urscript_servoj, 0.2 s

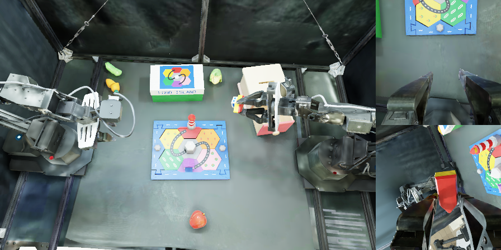R joints -17 -36 57 23 0 86, 88 -123 244, 24 90 -37, -40 -25 -88, 27. L joints -7 -43 42 7 67 -14, 0 249 211, 8 -41 -91, -99 -10 -4, 36. Camera -271 19 890, 41 1 -91, 5 -100 1
servoj([-0.2910, -0.6269, 0.9883, 0.3979, 0.0067, 1.4980]) # right
rq_move(141) # right
servoj([-0.1187, -0.7561, 0.7393, 0.1280, 1.1683, -0.2495]) # left
rq_move(103) # left

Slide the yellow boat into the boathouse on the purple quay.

servoj([-0.2461, -0.5888, 0.9860, 0.3666, -0.0950, 1.6152]) # right
rq_move(255) # right
rq_move(97) # left
